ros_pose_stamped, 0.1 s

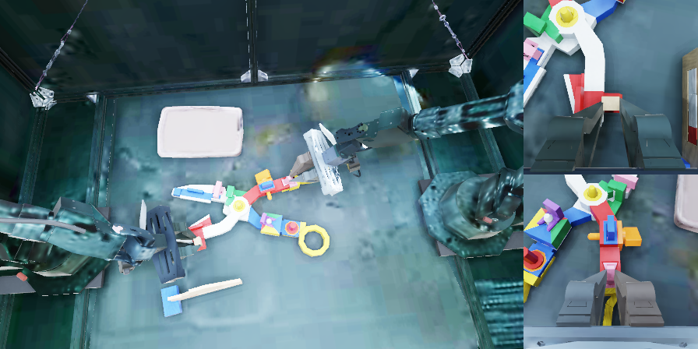R 115 -69 51, -9 66 -75, 98 18 3, 8. L -20 168 57, 12 -47 -88, -97 -23 -1, 17. Camera -168 27 795, 37 -3 -93, -9 -100 -1
right_pose: {position: {x: 0.1147, y: -0.0690, z: 0.0509}, orientation: {x: -0.596, y: -0.721, z: -0.238, w: 0.261}}
right_gripper: {position: 0.0078}
left_pose: {position: {x: -0.0202, y: 0.1682, z: 0.0569}, orientation: {x: 0.757, y: -0.604, z: 0.198, w: 0.149}}
left_gripper: {position: 0.0171}

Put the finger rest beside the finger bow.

right_pose: {position: {x: 0.1088, y: -0.0700, z: 0.0470}, orientation: {x: -0.594, y: -0.725, z: -0.230, w: 0.263}}
right_gripper: {position: 0.0000}
left_pose: {position: {x: -0.0193, y: 0.1699, z: 0.0511}, orientation: {x: 0.756, y: -0.606, z: 0.198, w: 0.149}}
left_gripper: {position: 0.0030}
